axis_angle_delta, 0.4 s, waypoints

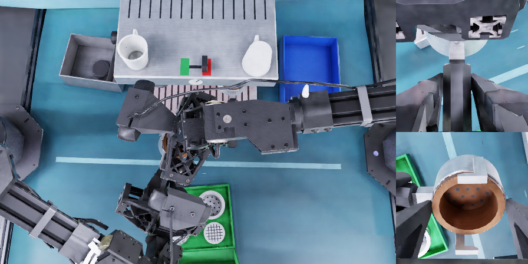R -15 44 167, 11 31 -95, 96 -27 3, 60. L -72 67 138, 86 -3 -52, -24 -91 -34, 20. Camera -173 -2 801, 27 1 -96, 2 -100 -1

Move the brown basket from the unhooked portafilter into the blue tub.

right position: -0.2 -0.2 0.7; rotation: -0.02 0.98 0.18 0.2; gripper: 4.9
left position: 0.0 0.0 0.0; rotation: -0.62 0.05 -0.78 0.1; gripper: 0.0
